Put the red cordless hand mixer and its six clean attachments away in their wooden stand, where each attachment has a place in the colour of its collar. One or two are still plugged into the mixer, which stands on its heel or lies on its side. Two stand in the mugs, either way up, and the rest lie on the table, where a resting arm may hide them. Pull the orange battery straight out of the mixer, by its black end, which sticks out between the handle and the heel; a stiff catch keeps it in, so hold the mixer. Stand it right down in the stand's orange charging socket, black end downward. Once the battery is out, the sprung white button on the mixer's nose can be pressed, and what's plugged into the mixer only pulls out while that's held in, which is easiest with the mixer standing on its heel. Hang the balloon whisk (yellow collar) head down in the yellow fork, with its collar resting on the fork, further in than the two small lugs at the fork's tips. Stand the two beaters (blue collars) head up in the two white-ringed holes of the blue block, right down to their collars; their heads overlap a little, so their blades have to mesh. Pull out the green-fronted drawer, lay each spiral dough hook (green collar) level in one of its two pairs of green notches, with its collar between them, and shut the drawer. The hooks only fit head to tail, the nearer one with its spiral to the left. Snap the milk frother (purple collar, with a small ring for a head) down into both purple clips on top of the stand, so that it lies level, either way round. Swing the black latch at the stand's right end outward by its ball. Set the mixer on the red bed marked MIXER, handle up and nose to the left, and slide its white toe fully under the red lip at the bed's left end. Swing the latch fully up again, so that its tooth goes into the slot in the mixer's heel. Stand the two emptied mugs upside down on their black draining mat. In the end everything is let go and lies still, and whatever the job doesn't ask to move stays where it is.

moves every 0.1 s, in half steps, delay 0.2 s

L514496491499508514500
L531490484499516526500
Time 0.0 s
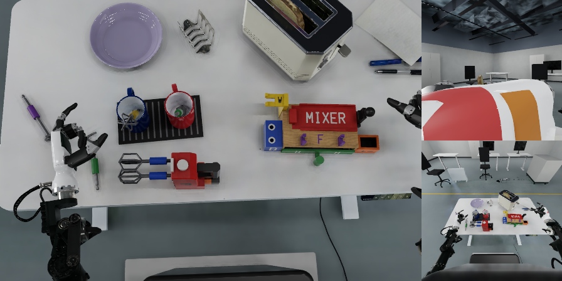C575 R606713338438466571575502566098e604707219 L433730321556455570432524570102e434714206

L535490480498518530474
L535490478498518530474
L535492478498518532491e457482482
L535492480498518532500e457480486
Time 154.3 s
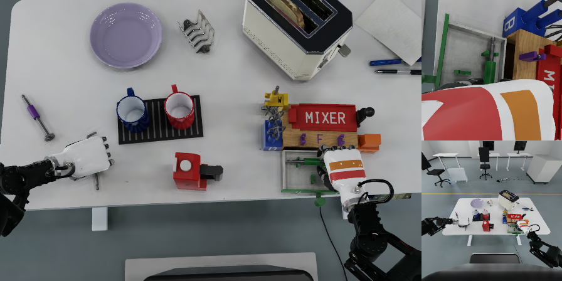C575 R567758305457583536492457590023e616699214 L428769301503598480586507551030e407675243

R496484496e495506482
R494488496
R494486496
R496486496
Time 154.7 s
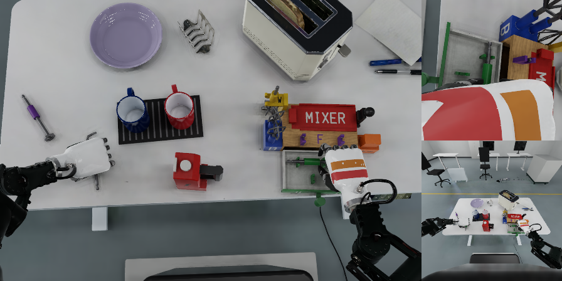C575 R566755304457583536492457590023e616698212 L428769301504598480586507551030e408676243

R496486496
R496490498e493508488
R498496498e491510488
R496502498 Le502492506
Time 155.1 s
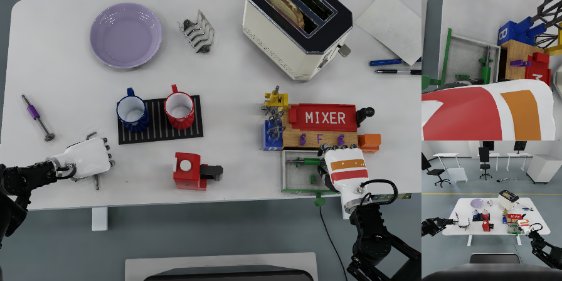C575 R566752304457583536492457590023e616698211 L428769301504598480586507551030e408676243

Le502492506
hold
hold
hold
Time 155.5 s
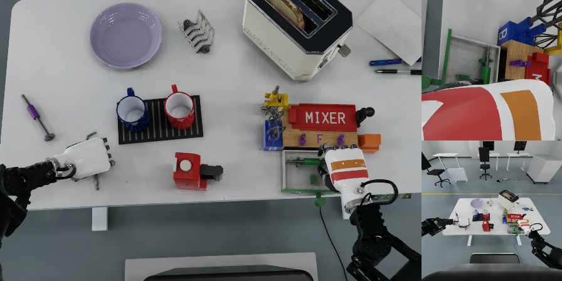C575 R566752304457583536492457590023e616699210 L428769301504598480585507552030e408676244

L500504502500498500477
L500506502500498500477
L500504502500500500492
L500504500500500502492
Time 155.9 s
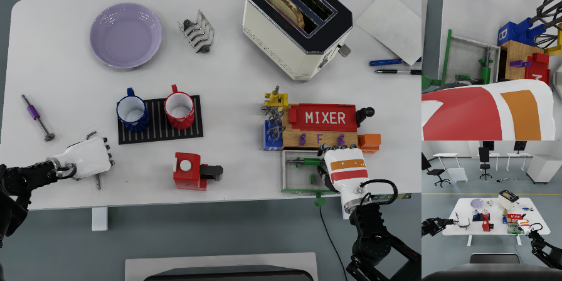C575 R565752304457583536492457590023e615699210 L428770301504598480585507552017e408676244

L500504498500500502492
L498504494
L498504494
L498504494
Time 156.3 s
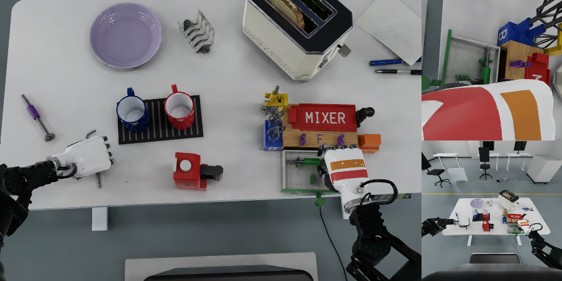C575 R565752304457583536492457590023e615699210 L428770302504598481585506552017e409676244

L498504494
L498502494
L498502494
L498504496
L498504496
L498502496
